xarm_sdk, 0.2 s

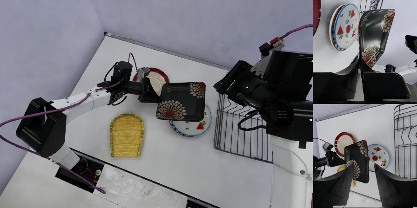R 434 -154 317, 66 29 -70, 1 -93 -38, 49. L 389 55 145, 27 -90 -33, 20 -28 94, 7. Camera 159 -21 748, 32 12 -94, 33 -94 -1
right.set_servo_cartesian([433.8, -153.7, 316.8, -151.6, -37.6, -17.9])
right.set_gripper_position(452)
left.set_servo_cartesian([388.7, 55.4, 145.1, 109.5, 6.0, 19.0])
left.set_gripper_position(62)

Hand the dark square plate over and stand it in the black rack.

right.set_servo_cartesian([430.6, -154.9, 333.2, -149.1, -39.3, -19.9])
right.set_gripper_position(442)
left.set_servo_cartesian([410.9, 35.2, 187.6, 101.1, -0.1, 16.4])
left.set_gripper_position(0)
